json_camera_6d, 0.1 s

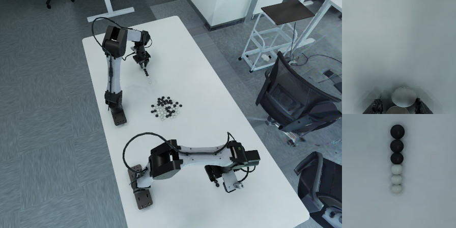R 216 258 855, -1 49 87, -93 31 -19, 93. L -191 -331 1312, 0 50 87, 84 -47 27, 26. Camera 994, 0 -49 -87
{"right": {"position": [0.216, 0.258, 0.855], "rotation": [0.365, 0.812, -0.456, -0.931, 0.314, -0.187], "gripper": 0.093}, "left": {"position": [-0.191, -0.331, 1.312], "rotation": [-0.542, -0.729, 0.419, 0.841, -0.470, 0.270], "gripper": 0.026}}

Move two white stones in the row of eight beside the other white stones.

{"right": {"position": [0.216, 0.257, 0.854], "rotation": [0.364, 0.813, -0.455, -0.931, 0.313, -0.186], "gripper": 0.094}, "left": {"position": [-0.191, -0.331, 1.312], "rotation": [-0.541, -0.729, 0.420, 0.841, -0.469, 0.269], "gripper": 0.024}}
